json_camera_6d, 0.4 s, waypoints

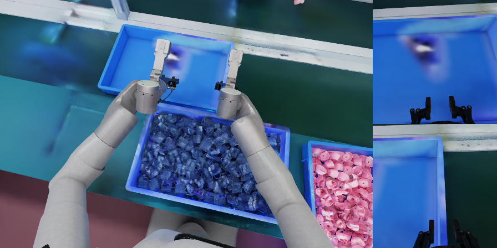R 161 -160 891, 14 -40 91, 98 19 -7, 32. L -71 -175 849, 15 -40 91, 98 19 -8, 32. Camera 860, 0 -36 -93
{"right": {"position": [0.161, -0.160, 0.891], "rotation": [0.146, -0.898, -0.416, 0.979, 0.192, -0.072], "gripper": 0.032}, "left": {"position": [-0.071, -0.175, 0.849], "rotation": [0.144, -0.897, -0.419, 0.978, 0.193, -0.075], "gripper": 0.032}}

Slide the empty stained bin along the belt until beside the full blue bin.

{"right": {"position": [0.167, -0.162, 0.925], "rotation": [0.145, -0.898, -0.416, 0.979, 0.192, -0.073], "gripper": 0.032}, "left": {"position": [-0.071, -0.175, 0.849], "rotation": [0.148, -0.894, -0.423, 0.977, 0.198, -0.076], "gripper": 0.032}}
